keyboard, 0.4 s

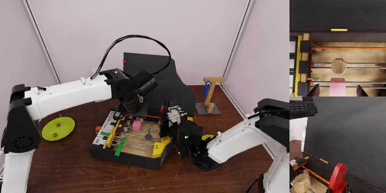R 72 457 459, -35 2 94, 94 -1 35, 18. L -34 456 465, 12 87 48, 97 0 -24, 50. Camera 630, 0 62 78, 100 1 0

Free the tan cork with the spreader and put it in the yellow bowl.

R> r1 s1 x18
